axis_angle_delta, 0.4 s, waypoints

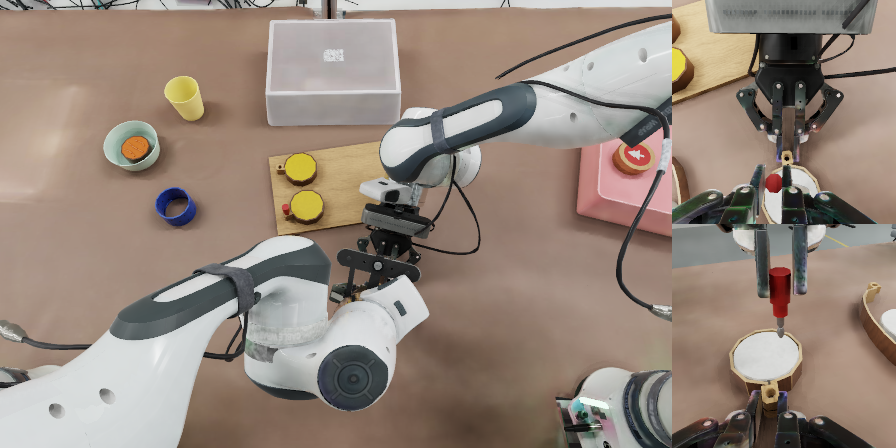R 232 -97 16, -79 22 -57, 27 96 0, 14. L 194 -75 109, 48 -12 -87, -26 -97 -1, 13. Camera 19 -15 867, 37 1 -93, 0 -100 0

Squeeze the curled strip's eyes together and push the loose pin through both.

right position: 0.2 -0.2 0.5; rotation: -0.09 -0.95 0.30 0.4; gripper: 0.0
left position: 0.3 -1.2 -0.6; rotation: -0.26 0.00 -0.97 0.9; gripper: 0.0
